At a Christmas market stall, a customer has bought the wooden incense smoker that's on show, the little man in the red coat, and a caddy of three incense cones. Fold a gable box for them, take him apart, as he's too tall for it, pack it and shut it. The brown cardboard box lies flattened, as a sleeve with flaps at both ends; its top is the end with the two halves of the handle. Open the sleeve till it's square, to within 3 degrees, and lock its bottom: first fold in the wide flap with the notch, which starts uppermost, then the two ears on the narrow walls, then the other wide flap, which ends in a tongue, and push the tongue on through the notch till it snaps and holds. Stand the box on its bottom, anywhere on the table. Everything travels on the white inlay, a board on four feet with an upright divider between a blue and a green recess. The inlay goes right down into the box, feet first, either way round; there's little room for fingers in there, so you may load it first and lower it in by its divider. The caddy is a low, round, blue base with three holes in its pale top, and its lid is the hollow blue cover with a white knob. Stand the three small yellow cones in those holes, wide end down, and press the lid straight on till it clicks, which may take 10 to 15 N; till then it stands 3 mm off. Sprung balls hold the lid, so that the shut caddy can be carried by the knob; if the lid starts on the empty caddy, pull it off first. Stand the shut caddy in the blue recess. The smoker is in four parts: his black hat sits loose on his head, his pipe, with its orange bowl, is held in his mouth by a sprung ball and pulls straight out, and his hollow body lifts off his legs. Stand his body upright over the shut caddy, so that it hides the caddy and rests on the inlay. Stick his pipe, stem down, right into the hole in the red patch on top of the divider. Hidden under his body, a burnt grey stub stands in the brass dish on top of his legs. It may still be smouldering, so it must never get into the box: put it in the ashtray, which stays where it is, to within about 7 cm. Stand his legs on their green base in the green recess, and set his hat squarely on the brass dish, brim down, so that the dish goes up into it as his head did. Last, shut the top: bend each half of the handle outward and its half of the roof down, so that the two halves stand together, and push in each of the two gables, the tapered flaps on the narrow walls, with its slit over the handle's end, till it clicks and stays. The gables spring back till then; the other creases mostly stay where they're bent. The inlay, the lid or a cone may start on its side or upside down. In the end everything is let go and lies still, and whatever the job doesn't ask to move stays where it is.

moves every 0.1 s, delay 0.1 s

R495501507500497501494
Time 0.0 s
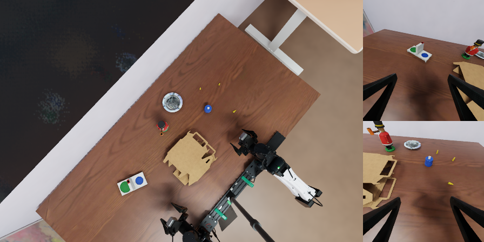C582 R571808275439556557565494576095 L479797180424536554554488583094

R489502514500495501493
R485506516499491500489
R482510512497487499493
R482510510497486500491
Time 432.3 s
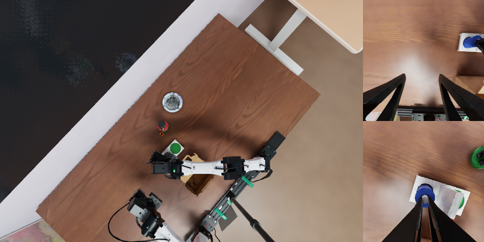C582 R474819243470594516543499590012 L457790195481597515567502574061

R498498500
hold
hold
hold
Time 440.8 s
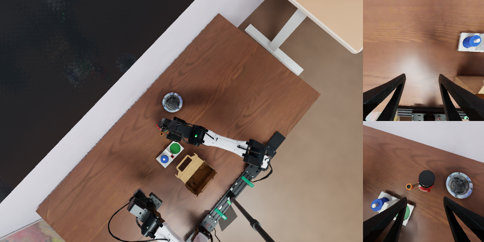C582 R481799285443580520534500594070 L457790195481597515567502574061

R501474502501500505500
R501475503501500505500
R501475503501500505500
R501477503501500505500
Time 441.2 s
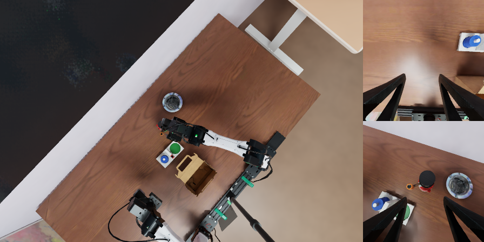C582 R481797285442579520533501594070 L457790195481597515567502574061

R500483501501500504500
R499491500
R499498500
hold
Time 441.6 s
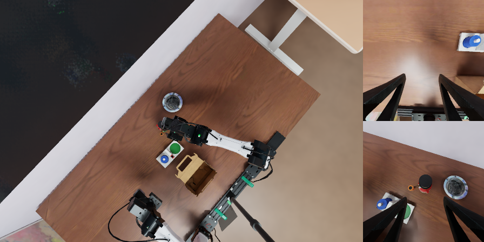C582 R481792285439577521533501594070 L457790195481597515567502574061

hold
R497502502
R495504503
R489510506
R484516509
R481524511500500499495
R483533509499500497495
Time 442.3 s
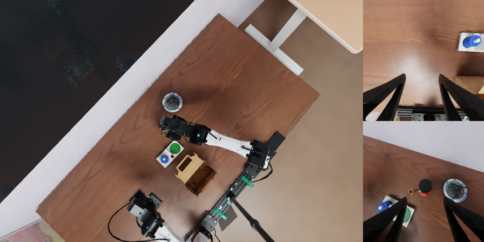C582 R478791287437575521533501594069 L457790195481597515567502574061

R486532507499500497500
R489525505
R490520505499501498493
R490518505499501499493
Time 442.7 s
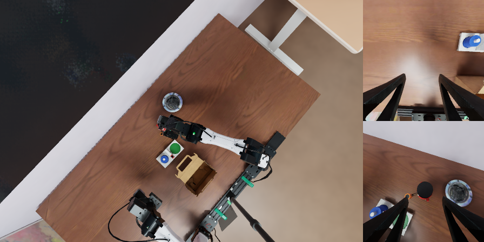C582 R475797288438576521533501594064 L457790195481597515567502574061

R490520505
R491523504
R491523505
R491523504
